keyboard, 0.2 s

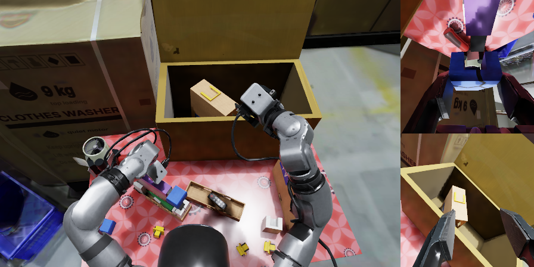R 116 471 425, -44 31 84, 66 -53 54, 58. L -210 686 350, -41 86 31, -57 2 -82, 52. Camera 899, 0 83 55, 100 0 0

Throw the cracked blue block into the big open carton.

R> d1 f16 s13 k4 e2 l6 x1 L> d7 r27 w9 i4 e4 j1 x41
